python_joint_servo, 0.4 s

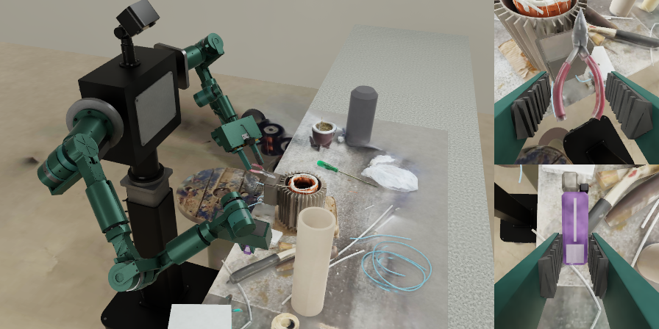R joints -49 51 76 -93 72 108 -49, 461 -280 140, -1 42 -91, 100 2 0, 23. L joints 49 101 -34 -121 3 118 -50, 351 82 177, 61 -37 -70, -44 -89 9, 50. Camera 787 -1179 1086, -28 77 -56, 94 34 0
right.servo_j([-0.850, 0.883, 1.321, -1.630, 1.264, 1.891, -0.860])
right.gripper.move(0.023)
left.servo_j([0.853, 1.769, -0.590, -2.106, 0.055, 2.062, -0.874])
left.gripper.move(0.050)

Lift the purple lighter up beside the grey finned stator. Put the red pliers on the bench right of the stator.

right.gripper.move(0.000)
left.servo_j([0.786, 1.783, -0.589, -1.846, -0.217, 1.726, -0.660])
left.gripper.move(0.008)
